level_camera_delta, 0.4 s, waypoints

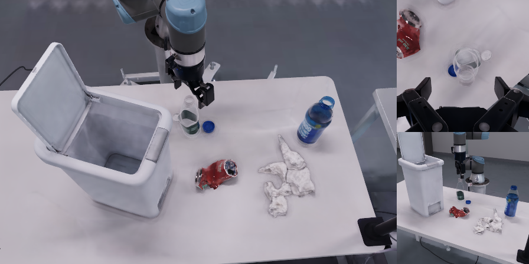R -20 749 515, 0 100 -1, -71 1 71, 86. Camera 953, 0 88 48, 100 0 0

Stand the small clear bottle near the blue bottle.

R495500510501501500498
